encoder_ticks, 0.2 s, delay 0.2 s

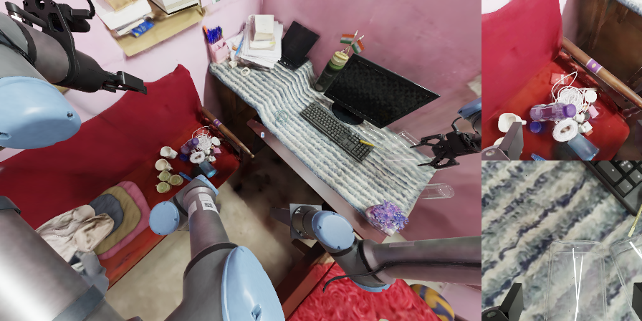R joints -138 -119 -85 -79 100 -144, 334 -813 109, -2 28 -96, 100 6 0, 87. L joints -45 -53 -110 -84 71 40, 371 366 442, 50 3 -86, 1 -100 -3, 88. Camera 69 13 754, 30 4 -95, 6 -100 -2
474,696,1077,1145,3188,413,87,1536,1447,801,1090,2853,2506,88

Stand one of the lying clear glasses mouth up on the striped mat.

455,673,1099,1140,3214,387,87,1536,1447,801,1090,2853,2506,88
